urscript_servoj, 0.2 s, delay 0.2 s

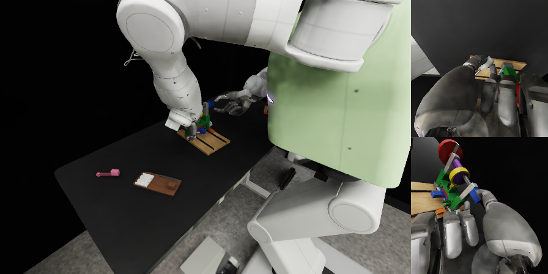R joints 60 -51 1 104 42 -36 13, 449 -80 154, 68 73 -3, 2 2 100, 32, tips -47 -75 198, -44 -116 198, -24 -79 96, -4 -83 91, 16 -88 80. L joints 113 -36 -61 99 -110 -15 -12, 407 149 99, 15 10 -98, 71 -70 4, 15, tips -41 82 194, -42 106 194, -25 76 99, -5 79 94, 14 82 85. Camera -67 610 564, 53 -62 -57, -76 -65 0
servoj([1.0530, -0.8904, 0.0161, 1.8129, 0.7251, -0.6289, 0.2315]) # right
rq_move(169) # right
set_thumb([-0.047, -0.075, 0.198]) # right
set_index([-0.044, -0.116, 0.198]) # right
set_middle([-0.024, -0.079, 0.096]) # right
set_ring([-0.004, -0.083, 0.091]) # right
set_little([0.016, -0.088, 0.080]) # right
servoj([1.9704, -0.6202, -1.0672, 1.7289, -1.9144, -0.2566, -0.2011]) # left
rq_move(216) # left
set_thumb([-0.041, 0.082, 0.194]) # left
set_index([-0.042, 0.106, 0.194]) # left
set_middle([-0.025, 0.076, 0.099]) # left
set_ring([-0.005, 0.079, 0.094]) # left
set_little([0.014, 0.082, 0.085]) # left

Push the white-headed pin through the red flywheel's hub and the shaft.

rq_move(161) # right
set_thumb([-0.047, -0.076, 0.198]) # right
set_index([-0.044, -0.115, 0.198]) # right
servoj([1.6695, -0.6741, -0.7360, 1.6971, -1.5906, -0.2425, -0.0393]) # left
rq_move(255) # left
